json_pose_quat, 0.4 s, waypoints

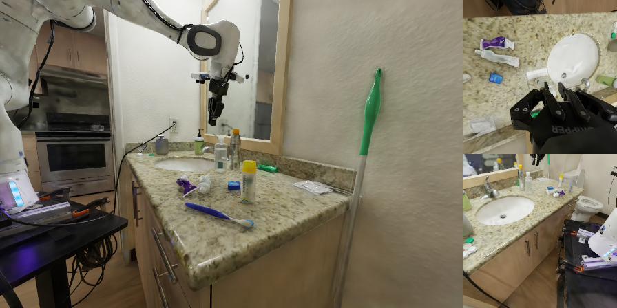R 460 -437 222, 13 26 -96, 67 69 28, 31. Camera -183 -800 200, 91 38 -15, 39 -92 3
{"arm": {"position": [0.460, -0.437, 0.222], "rotation": [0.010, 0.364, 0.919, 0.147], "gripper": 0.031}}

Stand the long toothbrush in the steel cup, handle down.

{"arm": {"position": [0.269, -0.591, 0.139], "rotation": [-0.084, 0.624, 0.762, 0.155], "gripper": 0.032}}
